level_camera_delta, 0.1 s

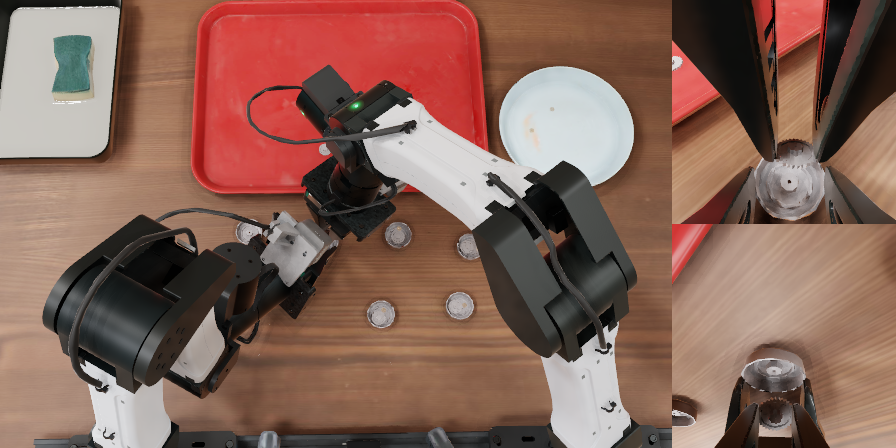R -9 869 264, -26 94 -23, 70 2 -72, 17. L -25 895 252, 62 46 64, 71 0 -70, 34. Camera 913, 0 95 30, 100 0 0

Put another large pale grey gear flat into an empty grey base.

R501503499499500500495 L502498502501501500496
